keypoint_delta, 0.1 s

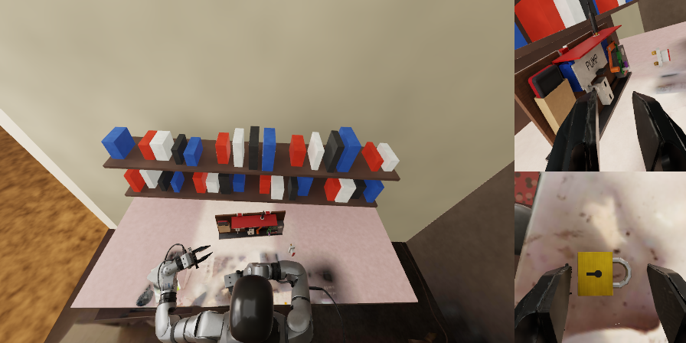R -74 1009 240, -49 86 -13, -27 0 96, 55. L -186 863 348, 88 -7 47, 46 36 -81, 25. Camera 1021, 2 72 70, 100 -3 0

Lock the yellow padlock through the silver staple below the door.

R501502500503500493500501502 L500500500502502496498498504
